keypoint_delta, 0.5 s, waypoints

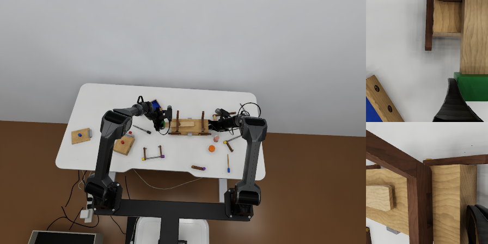R 190 1154 571, -58 78 25, 80 60 -3, 0. L -97 1129 576, 25 97 1, 4 0 -100, 44. Camera 1200, 2 89 46, 100 -2 0

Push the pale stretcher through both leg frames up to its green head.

R499500501496497497496497497 L501500501499500542503500455
